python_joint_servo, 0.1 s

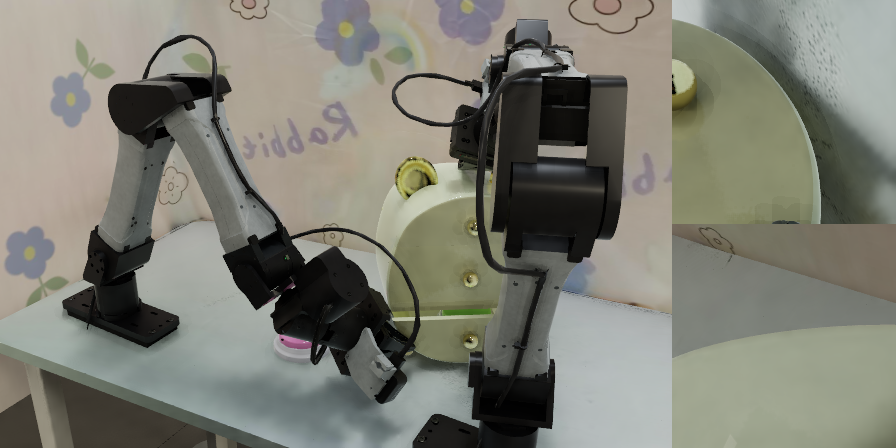R joints 21 66 65 -42 -23 2, 279 -132 264, 48 61 -63, 57 -76 -30, 0. L joints -92 115 55 15 -48 64, 107 -134 53, 72 -50 -47, -28 41 -87, 0. Camera -587 -455 549, 78 49 -39, 53 -85 0
right.servo_j([0.363, 1.145, 1.126, -0.735, -0.409, 0.040])
right.gripper.move(0.000)
left.servo_j([-1.611, 2.005, 0.966, 0.260, -0.841, 1.117])
left.gripper.move(0.000)

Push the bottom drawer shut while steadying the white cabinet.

right.servo_j([0.371, 1.162, 1.107, -0.753, -0.430, 0.036])
left.servo_j([-1.584, 1.951, 0.904, 0.294, -0.840, 1.150])
